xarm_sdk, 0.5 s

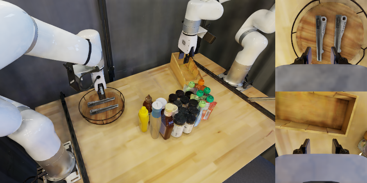R 178 -232 172, 0 0 -100, -99 14 0, 43. L 174 281 140, -2 2 -100, 99 -12 -2, 39. Camera -389 396 690, 62 -35 -70, -49 -87 0
right.set_servo_cartesian([177.8, -232.1, 171.8, -179.8, 0.2, -98.1])
right.set_gripper_position(413)
left.set_servo_cartesian([174.3, 280.6, 139.8, -179.0, -0.8, 83.0])
left.set_gripper_position(371)

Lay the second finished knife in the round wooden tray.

right.set_servo_cartesian([177.7, -232.0, 171.8, -179.8, 0.3, -98.1])
right.set_gripper_position(417)
left.set_servo_cartesian([175.9, 289.3, 194.4, -180.1, -0.1, 83.1])
left.set_gripper_position(380)
